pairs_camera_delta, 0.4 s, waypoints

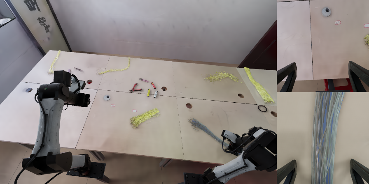R 609 364 871, -20 51 84, 61 -60 51, 84. L -315 50 706, 2 21 98, 99 11 -4, 83. Camera 900, 3 -63 -78

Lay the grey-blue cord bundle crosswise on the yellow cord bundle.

R: position x=-1 y=+0 z=+0 rotation rx=-0.5 ry=+0.3 rz=+0.4 grip=-63 | L: position x=+1 y=+0 z=+1 rotation rx=-0.3 ry=-0.2 rz=+0.1 grip=+1
